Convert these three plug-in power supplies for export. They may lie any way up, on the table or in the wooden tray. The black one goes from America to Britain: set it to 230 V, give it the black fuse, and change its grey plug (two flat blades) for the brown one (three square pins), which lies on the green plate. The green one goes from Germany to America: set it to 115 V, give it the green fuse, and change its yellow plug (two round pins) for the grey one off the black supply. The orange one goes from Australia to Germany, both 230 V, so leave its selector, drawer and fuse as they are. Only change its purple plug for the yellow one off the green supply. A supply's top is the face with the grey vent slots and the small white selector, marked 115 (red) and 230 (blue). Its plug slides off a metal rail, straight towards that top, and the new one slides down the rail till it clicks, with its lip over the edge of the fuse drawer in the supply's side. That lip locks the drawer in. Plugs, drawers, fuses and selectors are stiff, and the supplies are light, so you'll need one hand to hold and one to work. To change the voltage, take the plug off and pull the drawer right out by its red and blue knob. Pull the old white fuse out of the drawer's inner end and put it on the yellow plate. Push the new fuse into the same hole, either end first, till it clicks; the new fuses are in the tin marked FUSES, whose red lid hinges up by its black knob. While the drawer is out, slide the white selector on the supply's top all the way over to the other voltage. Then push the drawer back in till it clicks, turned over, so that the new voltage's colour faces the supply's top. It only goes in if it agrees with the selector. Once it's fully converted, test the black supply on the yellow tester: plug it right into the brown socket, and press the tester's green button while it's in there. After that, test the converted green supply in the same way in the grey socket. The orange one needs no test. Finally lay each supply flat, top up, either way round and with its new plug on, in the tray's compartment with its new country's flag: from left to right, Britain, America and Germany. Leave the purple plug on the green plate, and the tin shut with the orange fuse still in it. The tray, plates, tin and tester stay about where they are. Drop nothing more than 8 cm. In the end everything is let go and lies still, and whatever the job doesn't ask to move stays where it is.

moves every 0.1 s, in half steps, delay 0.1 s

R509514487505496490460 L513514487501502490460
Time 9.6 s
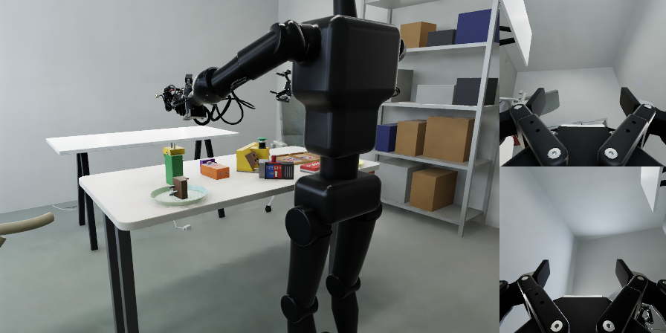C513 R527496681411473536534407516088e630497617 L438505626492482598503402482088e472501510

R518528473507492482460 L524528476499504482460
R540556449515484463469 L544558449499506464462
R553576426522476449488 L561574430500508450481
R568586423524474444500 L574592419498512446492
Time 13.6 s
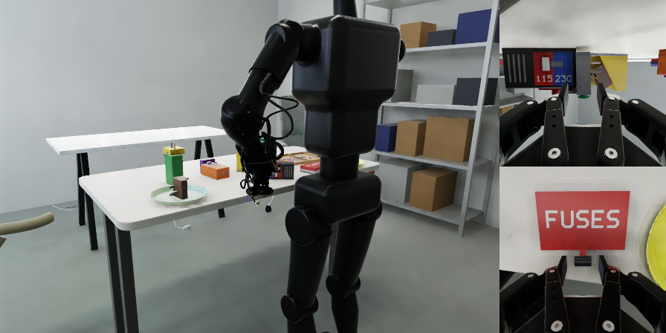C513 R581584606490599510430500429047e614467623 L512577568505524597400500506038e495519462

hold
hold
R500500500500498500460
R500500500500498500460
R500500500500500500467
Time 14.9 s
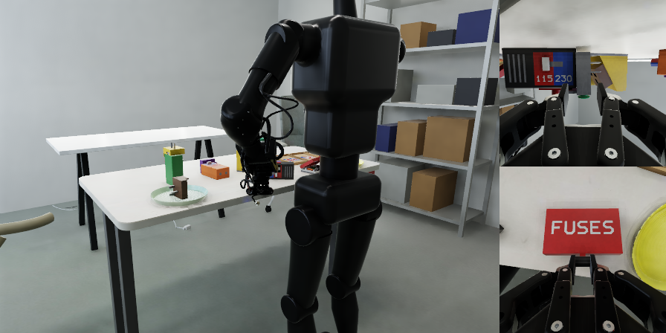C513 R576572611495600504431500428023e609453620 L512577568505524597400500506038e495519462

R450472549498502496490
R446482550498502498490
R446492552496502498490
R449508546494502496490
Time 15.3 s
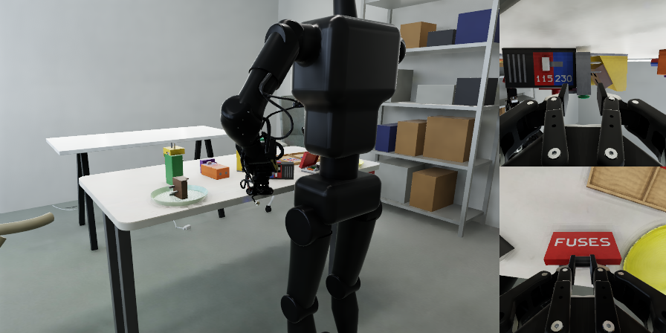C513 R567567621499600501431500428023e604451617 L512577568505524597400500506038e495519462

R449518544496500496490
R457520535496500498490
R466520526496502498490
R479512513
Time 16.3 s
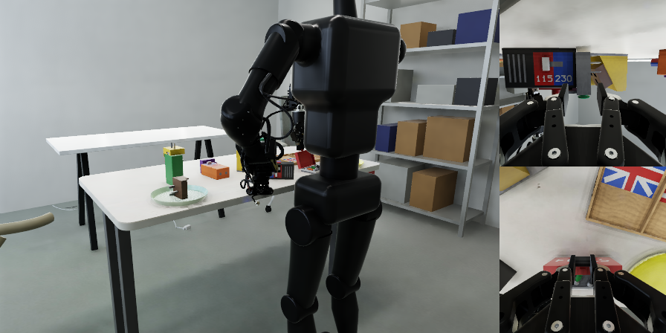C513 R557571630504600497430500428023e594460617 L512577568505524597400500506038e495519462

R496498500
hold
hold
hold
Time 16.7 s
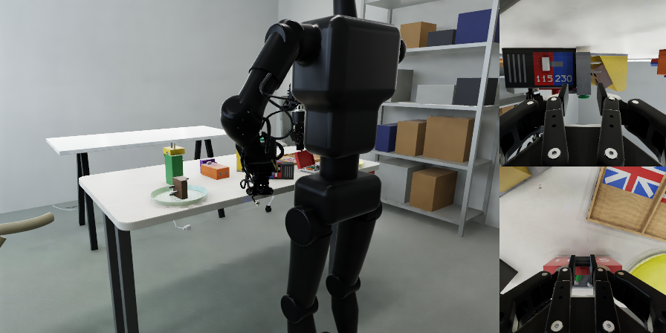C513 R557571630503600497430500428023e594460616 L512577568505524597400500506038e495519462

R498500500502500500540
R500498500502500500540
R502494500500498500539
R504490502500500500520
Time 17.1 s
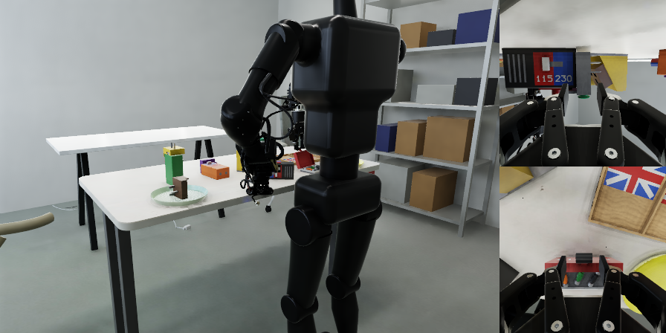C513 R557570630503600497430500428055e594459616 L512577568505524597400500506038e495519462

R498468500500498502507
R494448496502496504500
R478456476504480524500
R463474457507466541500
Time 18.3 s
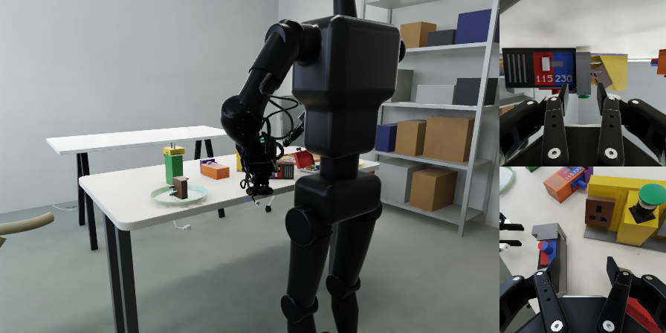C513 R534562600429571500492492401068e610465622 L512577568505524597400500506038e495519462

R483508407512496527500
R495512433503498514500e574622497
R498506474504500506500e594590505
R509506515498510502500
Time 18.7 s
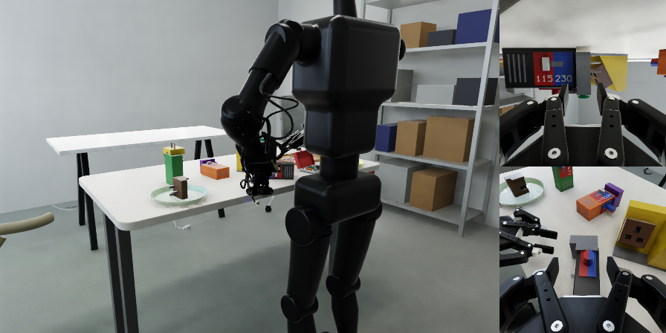C513 R530563583418557502499501400068e607483621 L512577568505524597400500506038e495519462

R502500506
hold
hold
hold
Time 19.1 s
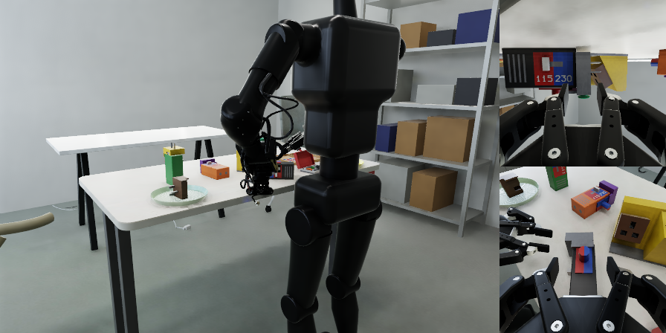C513 R531564584418557503496500400068e613488621 L512577568505524597400500506038e495519462

R492520501
R484544503
R484560497 L501506512484500501500
R486562497e504556478 L500512524470500502500
R494552496e515550481 L499506538478500500500
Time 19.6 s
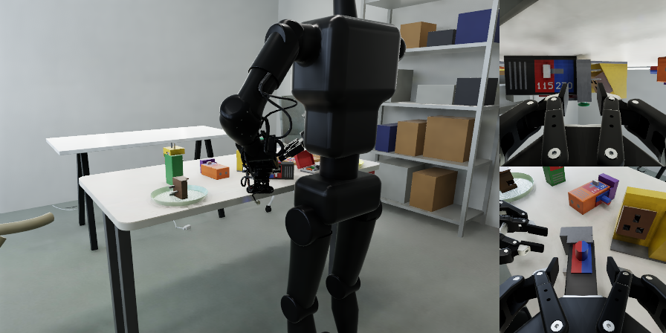C513 R528572585417556504496500400068e612493618 L512579569505533594400500506038e495519463

R502542498 L499510544484500501500
R500522496 L501510542492500501500
R500506496 L501504540
Re512508497 L499508520
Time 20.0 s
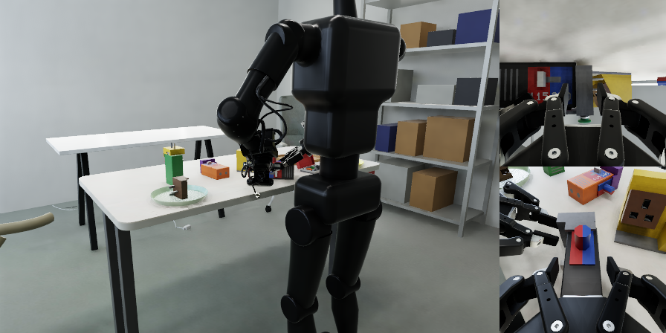C513 R528579585418557504495500400068e613500616 L513582576505543590400499506038e493521468

Re512508497 L499502508
L498500504
hold
hold
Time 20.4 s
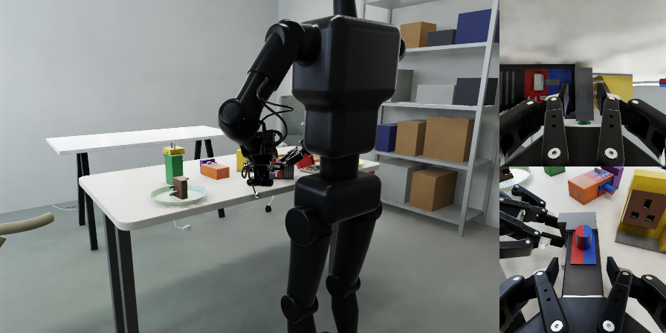C513 R528579584418557504496500400068e614501616 L513582577505542590400499506038e493522469

hold
hold
hold
R500500500500500500460 L500500500500500500462
R500500500500500500460 L500500500500500500462
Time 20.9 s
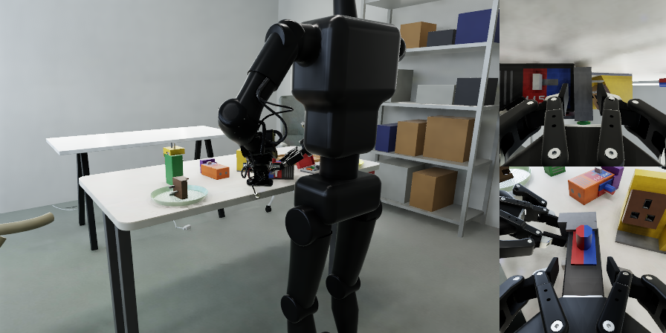C513 R528579584418557504496500400062e615501616 L512582578505542590400499506031e493522470

R500500500500500500460 L500500500500500500476
R500500500500500500460 L500500500500500500478
R500500500500500500460 L500500500500500500479
R500500500500500500460 L500500500500500500479
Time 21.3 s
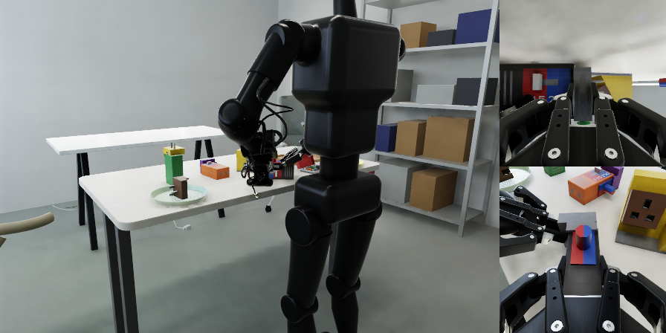C513 R528579584418557504495500400046e615501616 L512582578505542590400499506022e493522470

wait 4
L502500496500496500490
L503500492
L501500482
L500500476
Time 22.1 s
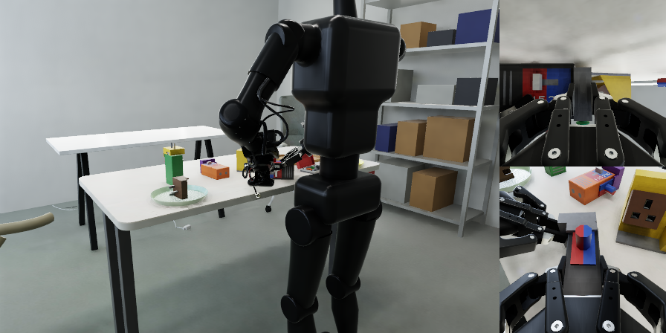C513 R528579584418557503496500400046e615501616 L513582577503542591400499504022e494522469

R500500506 L500500470
R501502512 L500502468
R501504518502506498490 L502506476
R499502510 L501504490
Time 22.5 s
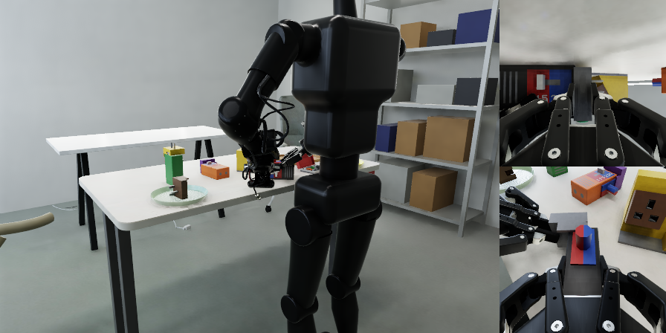C513 R528579584418557503496499400046e615501615 L512582572503542591400500504022e494520466

hold
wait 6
L498496478
L495492460
L469486454500494500490
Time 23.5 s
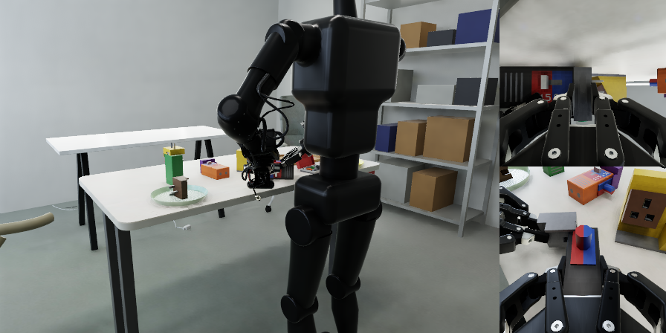C513 R528579584418557504495500400046e615501615 L512582569503542591400499504022e493518463

L447480458500490500490
Re520512495 L404484469500480500490
Re525514494 L377488481500472500490
L369490487500470502490
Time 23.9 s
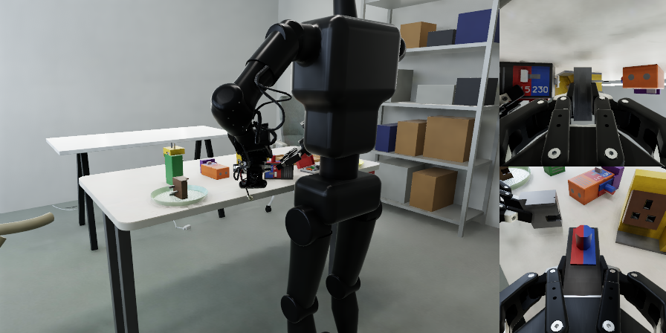C513 R527579584418557504495500400046e616502615 L498579561494543590400501493022e490512458

L373492487500470504490
L400496491500478504490
Re523512494 L426500497502484502490
R482496493e511520489 L456514499502490500490
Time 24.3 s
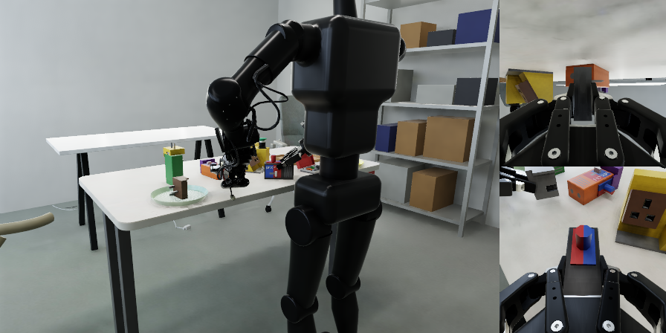C513 R527579584418557504495500400046e616503615 L476579558477543587403499475022e488509457

R461490487 L478524502
R439492478 L494526506
R428494475 L498526506
R435498477e468534472 L498514504
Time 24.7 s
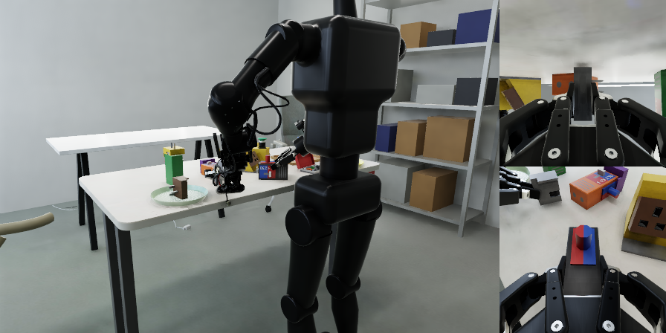C513 R520579582419558504494500400046e614506612 L472584558475543587404499472022e488512459

R447502480502500504490e482536471 L500502504
R473504490
R492502493
hold
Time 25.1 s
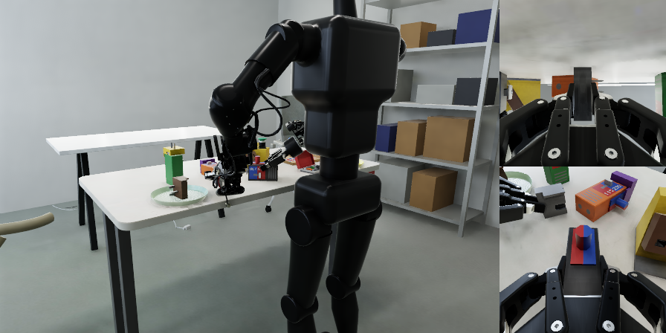C513 R511579579417556505494500400046e609511608 L472584558475542587404499472022e489513459

hold
L500502500500500500517
L500502500500500500517
L505488482500500500513
L510470467
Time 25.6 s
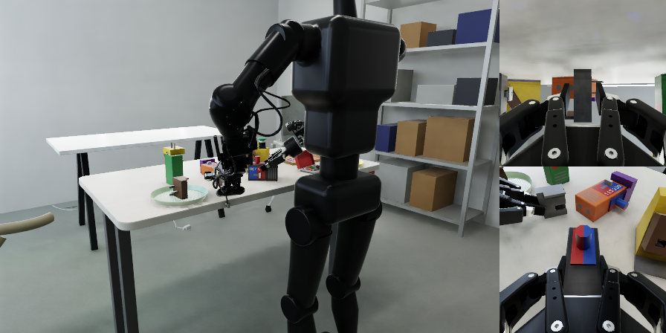C513 R511579579417556505494500400046e609511608 L472584558475542587404500472036e489512459

L520462469488508503500
L531460482477518506500
L543456513465532510500
L552464534453540513500
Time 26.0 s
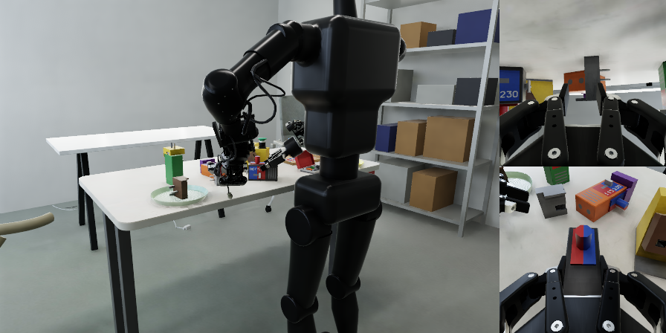C513 R511579579417556505494500400046e609511608 L478579553482554582402494482037e484504456

L550454558455544515500
L554456564453544513500
L555452570453546513500
L561450577453548513500e413418710
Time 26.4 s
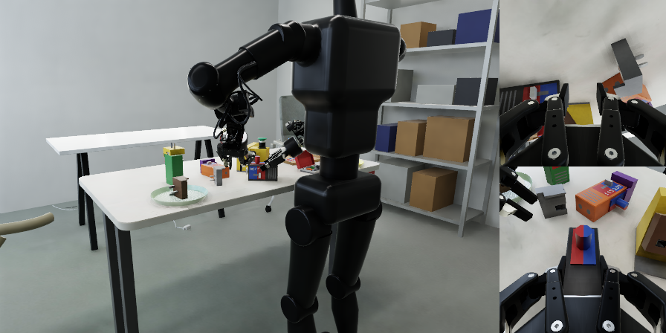C513 R511579579417556505494500400046e609511608 L490575560498582557402486517037e474498469

L554448580455550515500
L545454571444554522500e495286792
L537450575440556528500e571256802
L526444578438556532500e648256787
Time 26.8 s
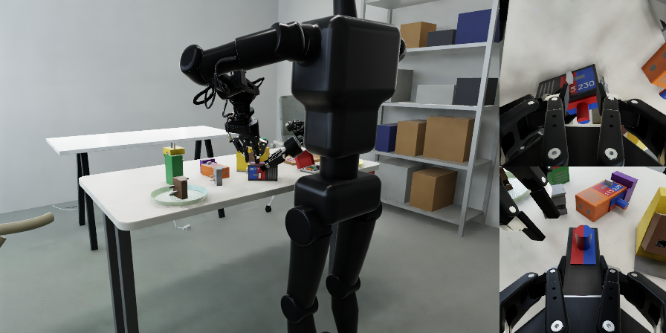C513 R511579579417556505494500400046e609511608 L505571569512595530412496546037e467483505

L503454574451546535500e666310724
L487466573470534534500e659378654
L492498556493518520500
L505536512498506504500
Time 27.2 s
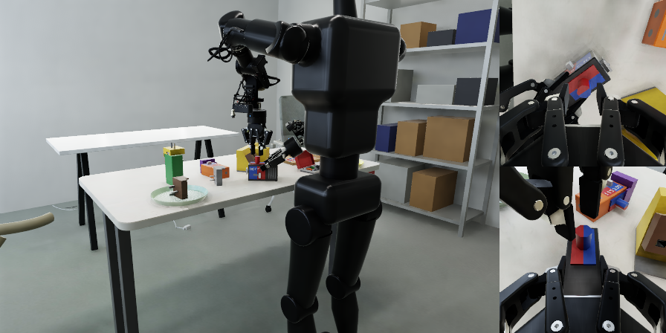C513 R511579579417556505494500400046e609511608 L508567579501600500426501568037e487457540

L504540502
L504536500e525512518
L502522502e523500516
L500504502
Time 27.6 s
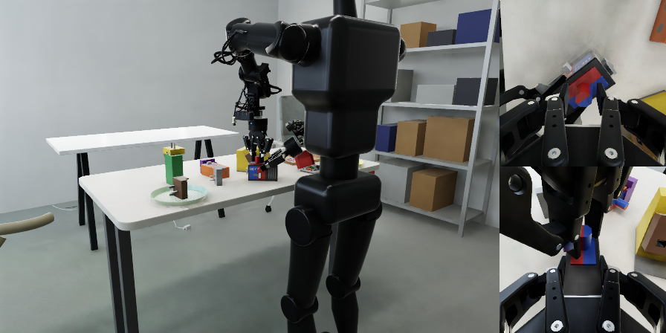C513 R511579579417556505494500400046e609511608 L508574579500600499427501568037e492460544

L502498504
L502498504
hold
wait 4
L502500500500500500463
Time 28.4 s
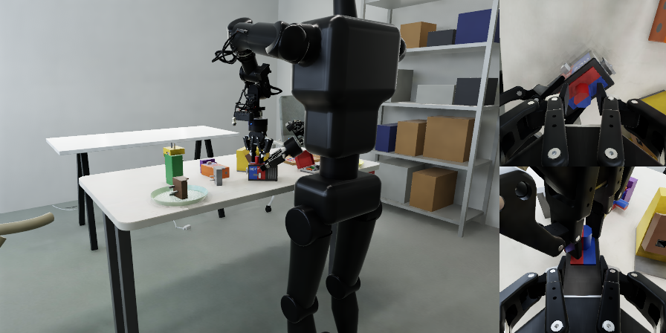C513 R511579579417556505494500400046e609511608 L508574579500600500427500569037e493460545

L502500500500500500463
L500500500500500500477
L500502500500500500481
L500502500500500500481
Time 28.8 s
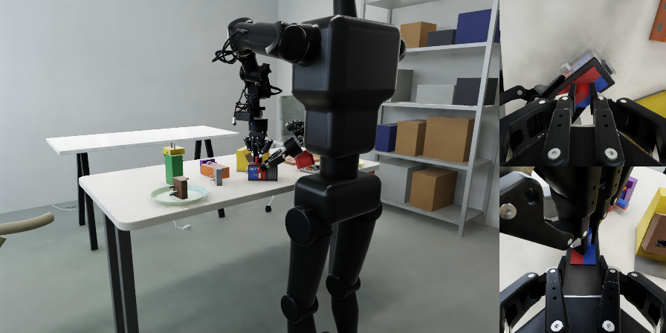C513 R511579579417556505494500400046e609511608 L508574579500600500427500569019e493460545

L500500500500500500481
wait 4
L500490500
L500480500
L500462500
L500450502e515450493
L500436502e521436489
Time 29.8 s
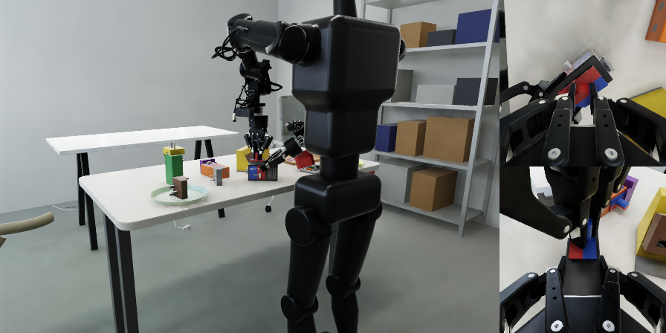C513 R511579579417556505494500400046e609511608 L508569579500600499427501569019e493456544

L498426502
L491448485514492495490
L486474471529484488490
L480500438539472481490e418478418
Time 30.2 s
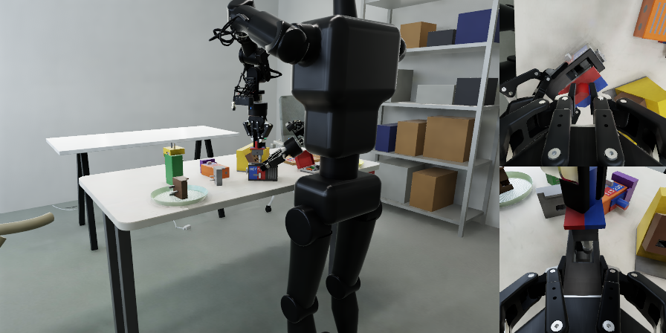C513 R511579579417556505494500400046e609511608 L508558578503600508425497566019e491446538

L477514424552464476490e401508401
L484532411552462472490
L494542415552460470490
L505558424550460470490
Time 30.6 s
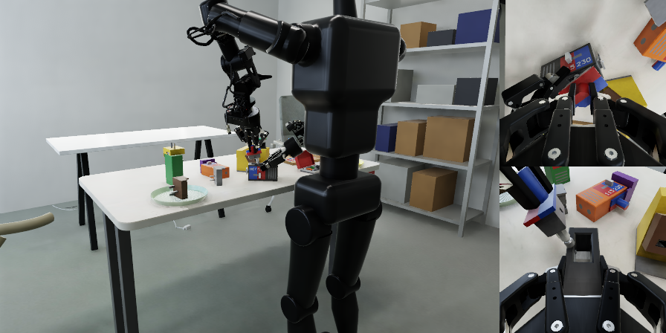C513 R511579579417556505494500400046e609511608 L504561568512586549412487545019e473452520

L513570427548460469490
L525578438542464471490e476710330
L528578448542462473490
L531562462536470478490e548656329
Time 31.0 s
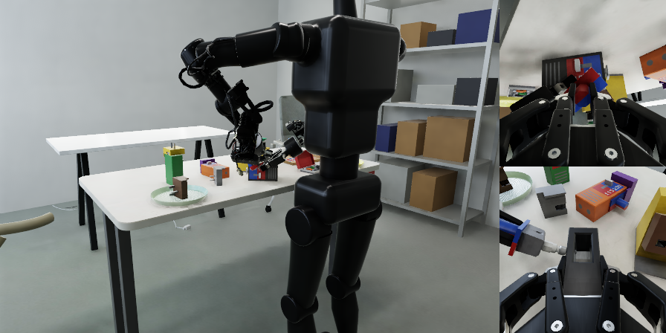C513 R511579579417556505494500400046e609511608 L507571559511560579402493519019e465484501

L534554466525478484490e561620378
L530540470509490489490e540562439
L528524476496500494490
L510500497
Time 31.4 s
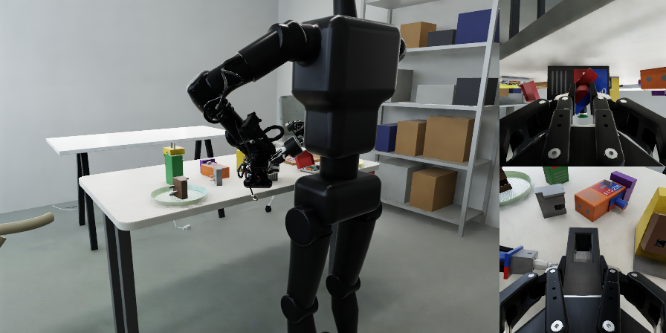C513 R511579579417556505494501400046e610511608 L511579555505547588400499506019e472504480

hold
hold
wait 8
L499502510
L499504518
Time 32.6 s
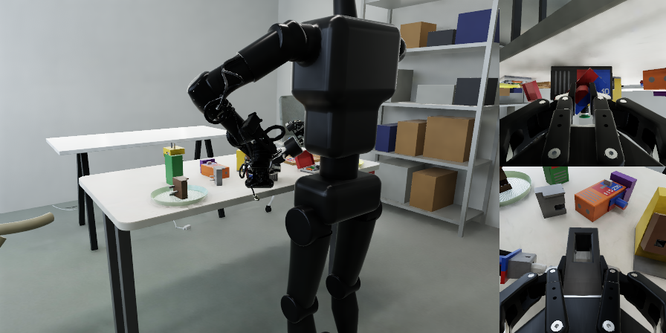C513 R511579579417556505494501400046e610511608 L512579555505547588400500506019e472505480

L498504524
L498502526e509508483
L488498521e508502471
R498500496 L475498506
